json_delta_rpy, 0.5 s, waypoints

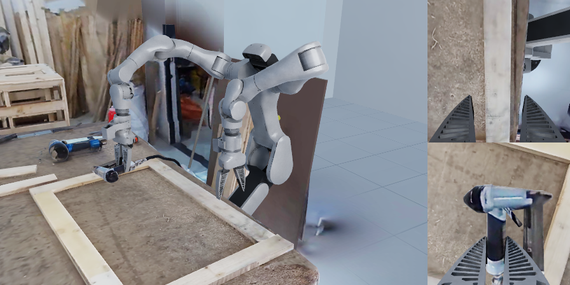R 418 -235 116, 8 3 -100, 27 -96 -1, 36. L 185 226 115, 0 0 -100, -100 1 0, 104. Base. Camera 1046 1274 813, -56 -75 -34, -80 60 0

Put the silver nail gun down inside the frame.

{"right": {"position": {"x": 24.8, "y": 45.0, "z": -21.5}, "rotation": {"roll": -0.2, "pitch": -0.5, "yaw": 3.1}, "grip": 0.00}, "left": {"position": {"x": 0.2, "y": -0.2, "z": 0.2}, "grip": 0.88}}
